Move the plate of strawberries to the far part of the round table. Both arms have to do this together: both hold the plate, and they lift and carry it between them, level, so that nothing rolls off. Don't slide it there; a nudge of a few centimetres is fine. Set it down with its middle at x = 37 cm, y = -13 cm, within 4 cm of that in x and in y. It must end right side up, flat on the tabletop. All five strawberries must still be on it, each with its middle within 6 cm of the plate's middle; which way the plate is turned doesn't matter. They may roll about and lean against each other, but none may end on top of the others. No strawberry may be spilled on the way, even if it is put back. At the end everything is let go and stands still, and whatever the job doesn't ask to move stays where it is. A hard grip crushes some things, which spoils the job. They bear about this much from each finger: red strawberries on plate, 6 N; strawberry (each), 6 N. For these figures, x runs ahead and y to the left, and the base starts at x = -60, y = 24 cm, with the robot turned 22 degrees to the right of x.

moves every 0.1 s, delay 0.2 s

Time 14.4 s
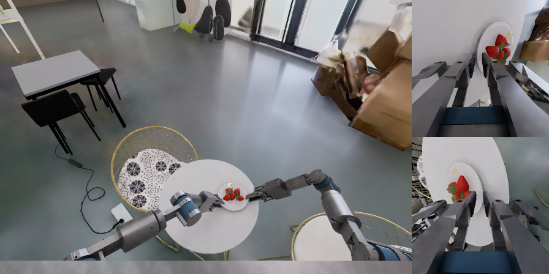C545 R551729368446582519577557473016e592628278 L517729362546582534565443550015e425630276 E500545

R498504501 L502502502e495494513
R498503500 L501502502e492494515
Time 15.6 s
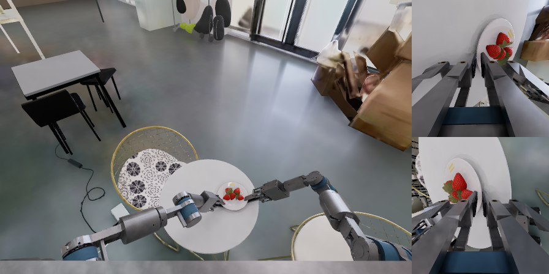C545 R550731369445582519577558473010e593627280 L519731363546582534565443549009e424626283 E500545

hold
hold
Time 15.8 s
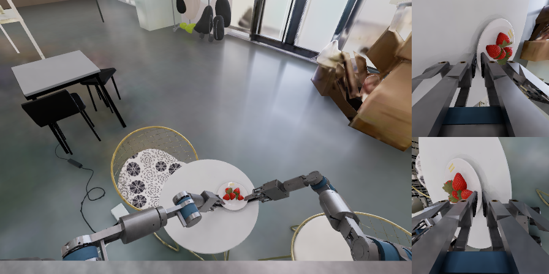C545 R550731369445582519577558473010e593627280 L518731363546582534566443549009e424626283 E500545

hold
hold
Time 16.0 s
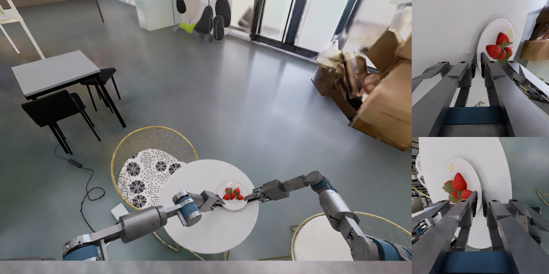C545 R550731369445582519577558473010e593627280 L518731363546582534566443549009e424626283 E500545

R500496500 L499496500
R499491500 L499492500
R492486498500501500491 L492487500500501500492
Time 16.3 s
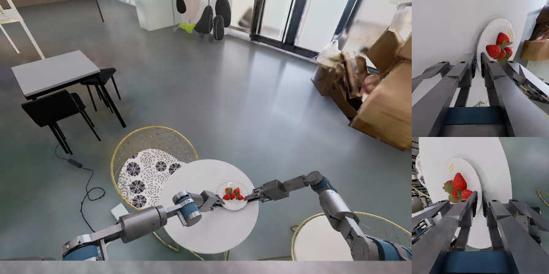C545 R550731369445582519577558473010e593627280 L518731363546582534566443549009e424626283 E500545

R485481499500502500492 L485482500501502500492
R471486497500504500492 L471487501500504501492
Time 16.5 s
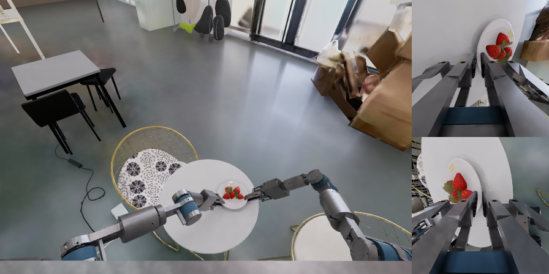C545 R549728369445582519577558473010e592628279 L518728364546582534565443550009e422627283 E500545

R461490496500505500492 L460491502500506501492
R453494495500505500492 L452495502500507500492
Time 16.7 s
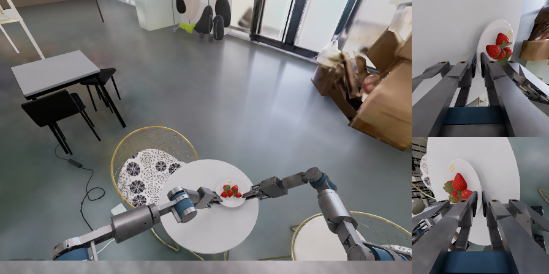C545 R545725369446582520576558471010e589630275 L513725364546582533566443549009e416628283 E500545

R449497495501506500492 L448498504500507500492e458502496
R448498497501506500492 L446500504500507501492e463500495
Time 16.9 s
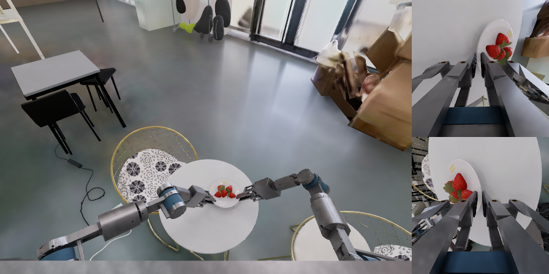C545 R539724367447582522575557467010e585631272 L507724364547583531568444547009e409629283 E500545

R446500495500505500492 L446501503499506500492
R445500495500506500492 L446501504500506500492
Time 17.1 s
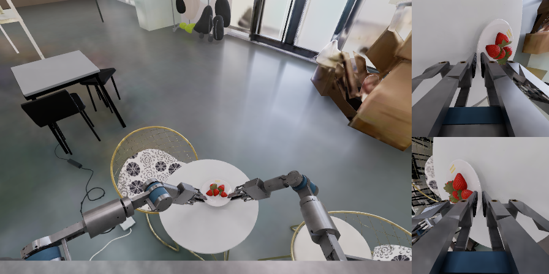C545 R525723367448582525573558463010e577632268 L493722365549582528571443541009e398629283 E500545

R445500496501506500492 L446501505500507500492
R448502496501506500492 L449502504500507500492
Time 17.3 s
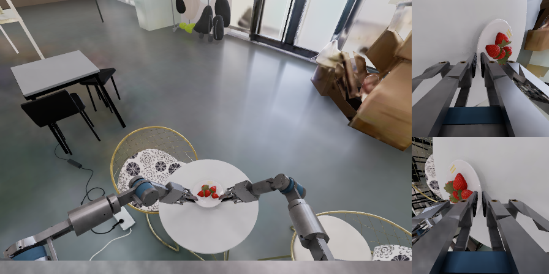C545 R517723366449582526572557460009e572632267 L485723365550582526572443539008e392628283 E500545

R453503496501505500492 L451503504500506500492
R456504497501505500492e487494503 L458505504500505500492
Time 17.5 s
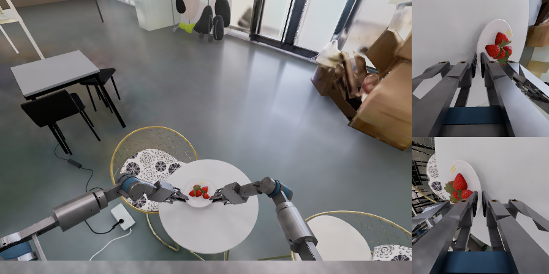C545 R503723366451582530569557456009e564631264 L471723367552582523575443534008e382625285 E500545

R462506498500504500492e491494508 L464507504500504500492e491496500
R474512499501502499492 L474512503e500499500
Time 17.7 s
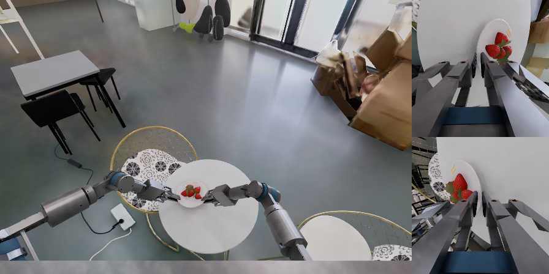C545 R493724365452582533567558453009e560629264 L461724367553582520577443530008e377622286 E500545

R481515500 L483515502500502500492
R491513500 L492512501
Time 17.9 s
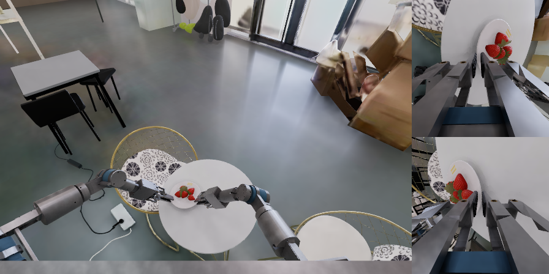C545 R486726364453582534565558451009e558628266 L454726368553582519577443528008e375621286 E500545

R497507502 L498507501
R499504500 L501505501
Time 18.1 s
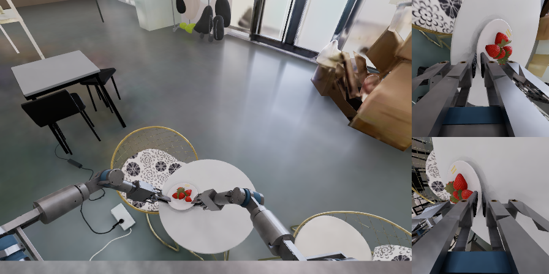C545 R483729364454582535565558450009e557626268 L451730368553583518578444528008e376621287 E500545

R499503500 L501504500
R500502500
